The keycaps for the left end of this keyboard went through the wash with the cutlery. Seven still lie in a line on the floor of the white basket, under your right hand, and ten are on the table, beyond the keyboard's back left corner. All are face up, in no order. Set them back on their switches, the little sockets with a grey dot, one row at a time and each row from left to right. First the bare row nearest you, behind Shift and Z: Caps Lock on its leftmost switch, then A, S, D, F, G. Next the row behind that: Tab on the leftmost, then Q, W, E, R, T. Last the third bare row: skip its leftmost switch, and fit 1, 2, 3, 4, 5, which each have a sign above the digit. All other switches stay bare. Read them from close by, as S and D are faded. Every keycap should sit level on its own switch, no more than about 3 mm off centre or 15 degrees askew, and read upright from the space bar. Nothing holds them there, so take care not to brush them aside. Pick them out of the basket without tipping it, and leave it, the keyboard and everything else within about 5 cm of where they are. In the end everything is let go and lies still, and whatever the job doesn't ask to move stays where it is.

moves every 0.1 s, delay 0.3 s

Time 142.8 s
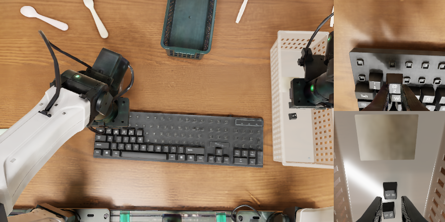C578 R582673292500600503600500497020 L464670281500600503600500494013

L499493501503503500500
L499494502503502500500
L499497501
hold
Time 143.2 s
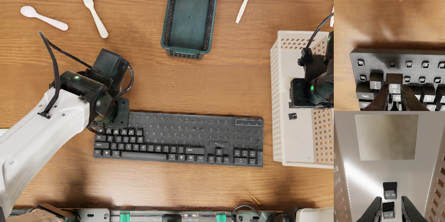C578 R582673292500600503600500497020 L464669282500600505600500492013

hold
hold
hold
R500502499499499500511 L500503498
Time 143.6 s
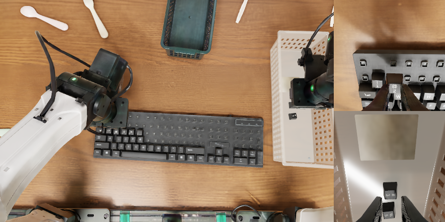C578 R582673292500600503600500497020 L464668282500600506600500491013

R500505498498498500511 L500505496
R500510497496498500506 L499509492
R500514495494497501500 L498511490
R500516494494497501500 L498510491
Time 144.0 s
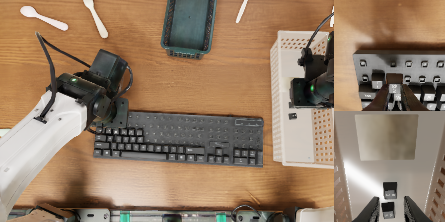C578 R582673292500600503600500498030 L464669281500600507600500491013

R500516494494497501500 L499507492
R500512496495498501500 L500504496
R500510497496499500500
R500509497496499500500
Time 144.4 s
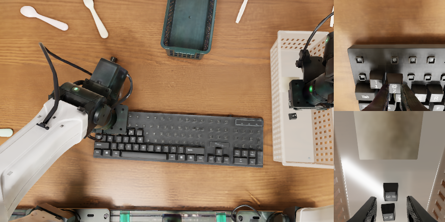C578 R582675291499600500600501500030 L463672279500600506600500490013

R500508498497499500500
R500508498497499500500
R500508498497499500500
R500506498
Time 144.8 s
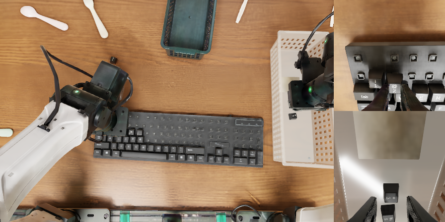C578 R582676291499600499600501500030 L463673278500600507599500490013

R501503500
hold
hold
hold
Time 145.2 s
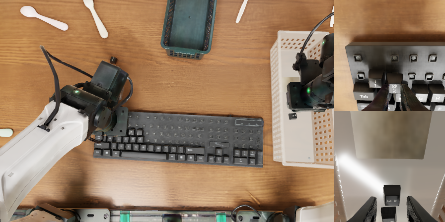C578 R582678290498600497600502501030 L463673278500600507600500491013

hold
R500499502
R500499502500500500479 L500500500500501500514
R500499502500501500479 L500500500500501500505
R500499502500501500490
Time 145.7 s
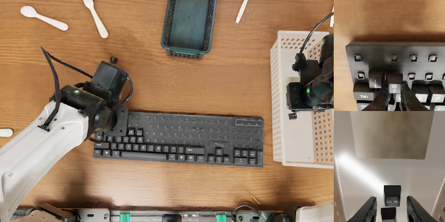C578 R582678290498600496600502501025 L463673278500600507600500491016

R500499501500500500495
R500499500500500500495
R500499500500500500495
R500499500500500500504
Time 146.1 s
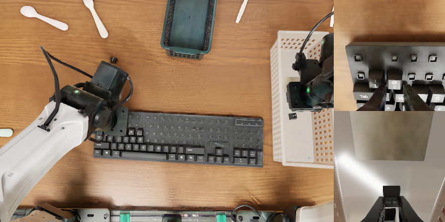C578 R582678290498600497600502501015 L463673278500600507600500491019

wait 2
R501490504504500499500 L502490504504500498500
R502480508508500498500 L503480508508500496500
R501460508507500499500 L494472519506492496500
R501442506506500499500 L483471529502483496500
R491426507506495499500 L468480549498468495500
R481419507507491498500 L459490565497457494500
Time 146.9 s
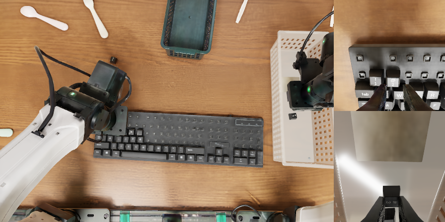C578 R582675291499600498600501501015 L464668280503599512600498491019

R454438504507482498500 L453502569494449493500
R430461503507474498500 L452505568494446492500
R415486496503471499500 L455504565495443492500
R414497492502471499500 L458503562496442493500
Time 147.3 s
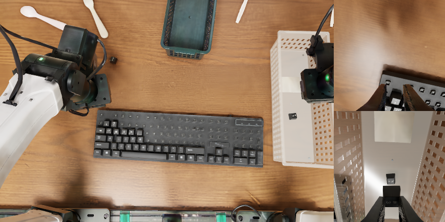C578 R574651293501600502599499513015 L448663301500599511594497535019

R415504491502473499500 L466504552496446494500
R416509490502473499500 L471505544497451494500
R416514492501474498500 L479506530497462495500
R417517494501474498500 L484506521498470496500
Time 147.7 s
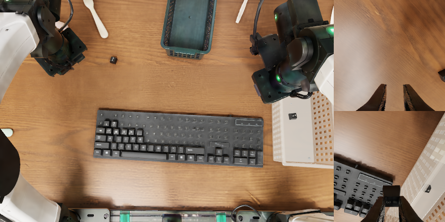C578 R543650291500600503588499548015 L435664321499600507563495578019

R416517495502473498500 L491505511498481497500
R416516495502473498500 L495505506498488497500
R415516495502472498500 L497505502498492497500
R415516495503471498500 L497506502498494497500
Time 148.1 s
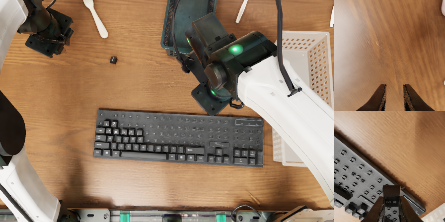C578 R518655289500600503571497571015 L431664328499600506542495591019

R422517493503470498500 L497507501498495497500
R428517491502469497500 L497507501498495497500
R445519487502472497500 L497506500498496498500
R457521484502474497500 L498503500
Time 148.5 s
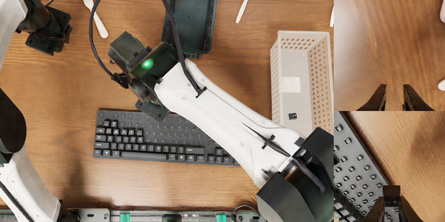C578 R488660289499600506545495589015 L431664328499600506538495592019

R475518483501480497500
R484514487501485498500
R492508493501491499500
R496505496501494499500
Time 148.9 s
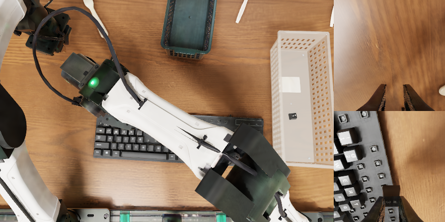C578 R473667285501600506520494598015 L430665328501600505535495594019

R498505496501496499500
R498504496501497499500
R499505495
R500505495
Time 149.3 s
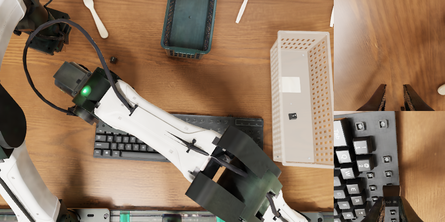C578 R471668284500600507514493599015 L430665328501600505535495594019

R500505495
R502505496
R503505497
R503504498
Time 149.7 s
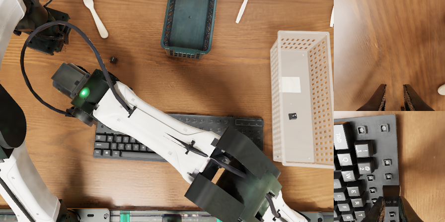C578 R470668284500600508512492599015 L430665328501600505535495594019

R502502499
hold
hold
hold
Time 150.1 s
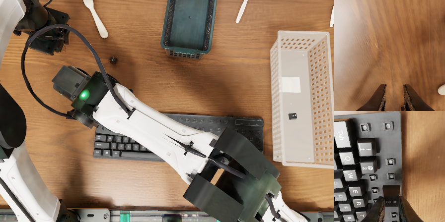C578 R471669283501600508512492599015 L430665328501600505535495594019

R500503498499499499500
R500505497498498498500
R499509494498497497500
R497511492498497497500
R494507491499497499500
R494504491
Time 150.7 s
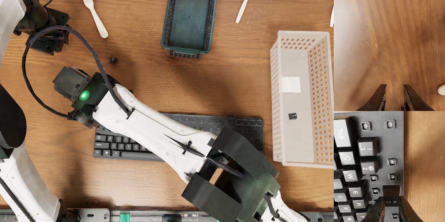C578 R471672282503600507510493599015 L430665328501600505535495594019

R496501493
R497501495
R498500498
hold
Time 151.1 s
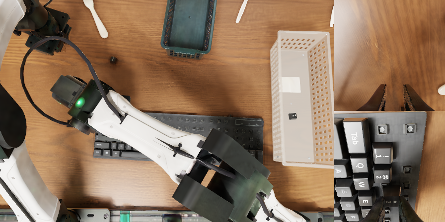C578 R470673279504600506507494600015 L430665328501600505535495594019

hold
hold
R499499500499501500514 L500500500500500500513
R499499500499501500505 L500500500500500500513
L500500500500500500507
